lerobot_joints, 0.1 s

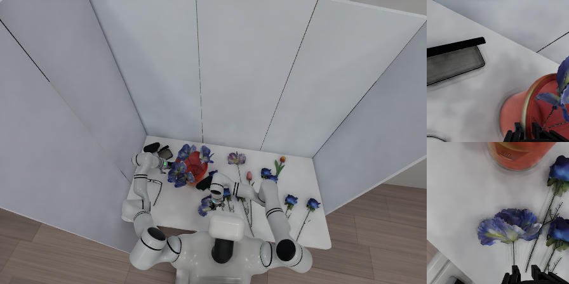R joints 80 114 -134 -69 65 88 40, 266 13 109, 0 -2 -100, 63 -78 1, 25. L joints -40 -98 67 60 134 85 -189, 473 270 157, 35 -31 -89, 16 -91 38, 21. Camera -92 32 1361, 53 2 -85, 5 -100 1
{"right_j1.pos": 79.5, "right_j2.pos": 113.6, "right_j3.pos": -134.2, "right_j4.pos": -69.1, "right_j5.pos": 65.3, "right_j6.pos": 87.9, "right_j7.pos": 39.5, "right_grip.pos": 40, "left_j1.pos": -39.6, "left_j2.pos": -97.9, "left_j3.pos": 67.4, "left_j4.pos": 59.7, "left_j5.pos": 134.0, "left_j6.pos": 85.2, "left_j7.pos": -189.1, "left_grip.pos": 34}

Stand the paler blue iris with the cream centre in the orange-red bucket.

{"right_j1.pos": 83.0, "right_j2.pos": 115.2, "right_j3.pos": -135.9, "right_j4.pos": -61.4, "right_j5.pos": 70.5, "right_j6.pos": 86.7, "right_j7.pos": 35.7, "right_grip.pos": 39, "left_j1.pos": -39.6, "left_j2.pos": -97.9, "left_j3.pos": 67.4, "left_j4.pos": 59.7, "left_j5.pos": 134.0, "left_j6.pos": 85.2, "left_j7.pos": -189.1, "left_grip.pos": 0}
